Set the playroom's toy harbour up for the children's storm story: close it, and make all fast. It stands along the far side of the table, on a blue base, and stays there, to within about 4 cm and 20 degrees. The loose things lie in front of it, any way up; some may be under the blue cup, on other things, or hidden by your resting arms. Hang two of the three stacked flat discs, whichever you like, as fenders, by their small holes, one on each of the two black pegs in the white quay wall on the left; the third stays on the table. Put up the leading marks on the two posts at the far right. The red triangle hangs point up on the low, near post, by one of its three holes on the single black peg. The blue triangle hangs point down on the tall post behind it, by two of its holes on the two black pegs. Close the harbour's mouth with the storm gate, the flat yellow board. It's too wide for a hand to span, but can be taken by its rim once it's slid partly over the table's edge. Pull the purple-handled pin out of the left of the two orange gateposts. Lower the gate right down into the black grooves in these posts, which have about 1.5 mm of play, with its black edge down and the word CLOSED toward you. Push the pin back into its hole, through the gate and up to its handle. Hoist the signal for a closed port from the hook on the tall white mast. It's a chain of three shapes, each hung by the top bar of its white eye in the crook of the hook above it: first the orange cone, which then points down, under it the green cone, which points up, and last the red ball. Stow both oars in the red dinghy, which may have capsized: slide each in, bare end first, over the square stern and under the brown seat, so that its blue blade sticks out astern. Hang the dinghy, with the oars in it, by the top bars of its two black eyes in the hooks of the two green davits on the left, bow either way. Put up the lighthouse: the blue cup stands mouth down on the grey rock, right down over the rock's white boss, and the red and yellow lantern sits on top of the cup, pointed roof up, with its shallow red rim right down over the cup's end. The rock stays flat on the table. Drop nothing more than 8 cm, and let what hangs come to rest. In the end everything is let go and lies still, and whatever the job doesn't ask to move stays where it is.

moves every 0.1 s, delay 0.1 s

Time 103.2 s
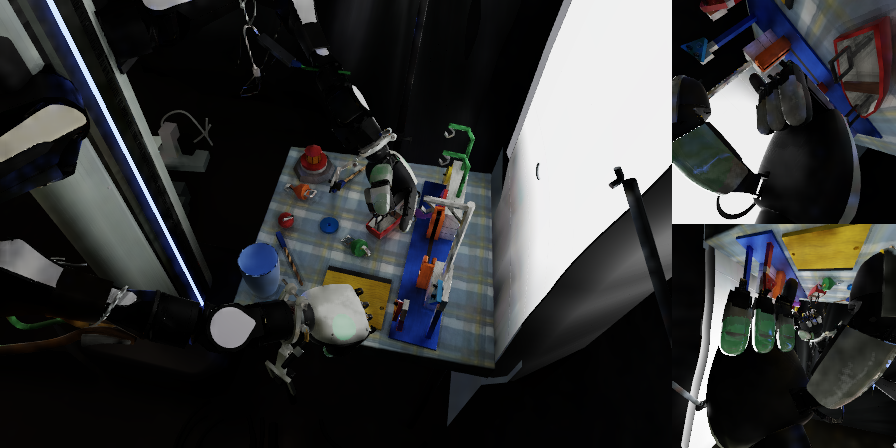C552 R493678336487576564402499481066 L526668385531481407562578505055

R502501544497490496500 L502503528503509491500
R501501545497490496494 L501502529503508491500
R501501545497490496494 L500502530503508491500
R501502545497490496500 L499502530503508491500
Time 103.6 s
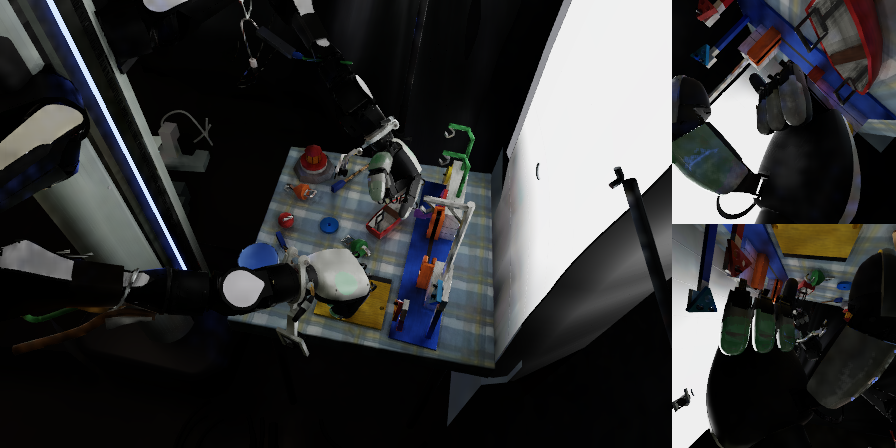C552 R494679353484580557405503468063 L525670396513483402573569498055

R500502544497489496495 L499501530503508491500
R499501545497489496500 L498501531504508491500
R499501545496490496500 L497500531504508491500
R498501545496490496500 L497500531504508491500
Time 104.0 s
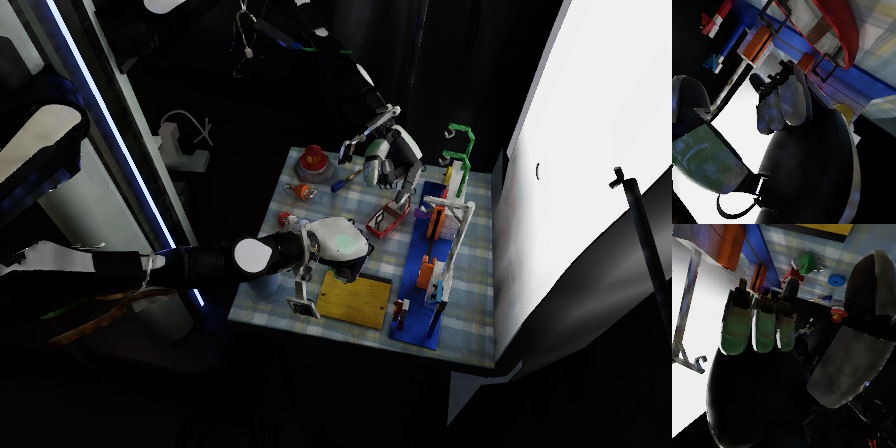C552 R494680365482584551410506457059 L523671405501487401579560492055

R496501546496489496500 L496499531504508491500
R495501546496489496500 L496499531504508491500
R493502545496489496495 L496498531504507491500
R492502545496489496495 L496498530504507491500
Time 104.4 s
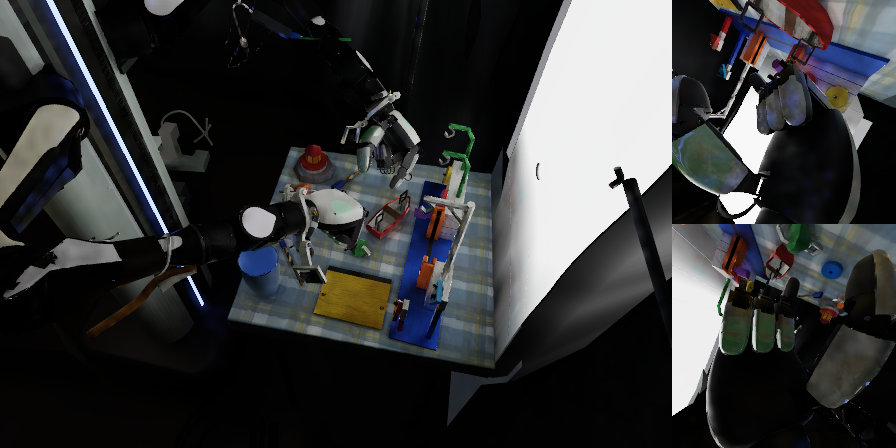C552 R493680382480589542417508444057 L521671417485495401586549485055

R491502545496489496500 L495498530505507491500
R489501545496489496500 L494498530506508491500
R488502545496488496500 L494497530506508491500
R488502544495488496500 L494498529506508490500
